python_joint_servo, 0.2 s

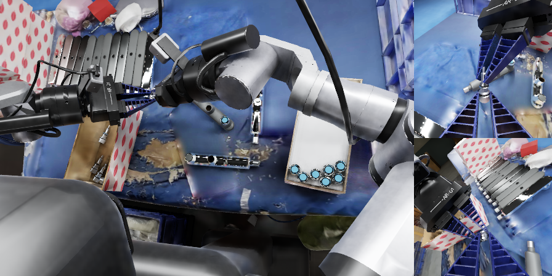R joints -62 -47 57 -103 -94 34 -88, 387 109 137, 16 89 -43, 80 -37 -47, 15. L joints -87 89 -110 -110 15 -28 30, 377 132 116, 27 -84 -47, -94 -34 6, 19. Camera 143 -204 707, 21 30 -93, 6 -96 -29
right.servo_j([-1.086, -0.821, 0.987, -1.805, -1.648, 0.585, -1.540])
right.gripper.move(0.015)
left.servo_j([-1.511, 1.553, -1.926, -1.917, 0.266, -0.486, 0.532])
left.gripper.move(0.019)

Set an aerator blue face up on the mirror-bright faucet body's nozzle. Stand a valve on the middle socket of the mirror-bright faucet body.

right.servo_j([-1.093, -0.821, 0.988, -1.806, -1.648, 0.587, -1.533])
right.gripper.move(0.000)
left.servo_j([-1.511, 1.553, -1.926, -1.916, 0.266, -0.486, 0.532])
left.gripper.move(0.000)
